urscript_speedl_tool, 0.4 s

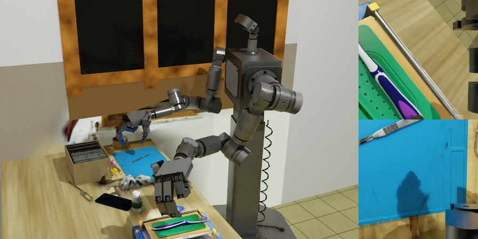R -231 787 1852, -2 99 -15, 98 0 -18, 67, tips -59 -54 144, -78 -131 143, -54 -150 141, -6 -90 63. L -29 691 1081, 1 99 -11, 18 -11 -98, 36, tips -57 86 125, -61 126 120, -38 153 127, -11 105 33. Camera 889, 0 34 94, 100 0 0

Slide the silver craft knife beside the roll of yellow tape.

speedl(in_tool([0.012, 0.050, 0.015, -0.09, -0.05, -0.12]), a=5) # right
rq_move(112) # right
set_thumb([0.000, 0.000, 0.000]) # right
set_index([0.000, 0.000, 0.000]) # right
set_middle([0.000, 0.000, 0.000]) # right
set_ring([0.000, 0.000, 0.000]) # right
speedl(in_tool([0.000, 0.000, 0.000, 0.00, 0.00, 0.00]), a=5) # left
rq_move(181) # left
set_thumb([0.000, 0.000, 0.000]) # left
set_index([0.000, 0.000, 0.000]) # left
set_middle([0.000, 0.000, 0.000]) # left
set_ring([0.000, 0.000, 0.000]) # left
